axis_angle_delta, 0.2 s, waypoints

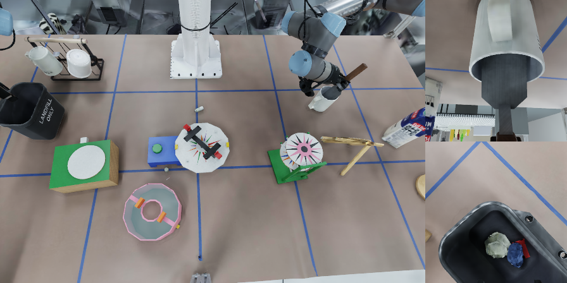R 368 -652 216, 0 0 -100, -72 -70 0, 55. L 304 613 176, -14 88 -46, -99 -16 -1, 21. Camera 852 -1 823, -41 6 -91, 6 100 4

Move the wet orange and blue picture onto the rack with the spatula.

right position: 0.0 0.0 0.0; gripper: 5.6
left position: -0.1 -0.1 -0.4; rotation: -0.02 0.72 -0.69 0.2; gripper: 0.0
